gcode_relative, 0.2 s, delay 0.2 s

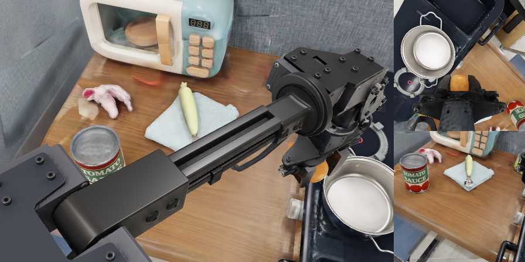R 273 -156 146, 0 2 -100, -73 68 1, 28. Camera -5 -120 576, 53 20 -82, 35 -94 0

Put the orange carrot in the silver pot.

G91 G1 X2.5 Y-19.3 Z-14.5 A0.3 B0.3 C0.0 S0.0
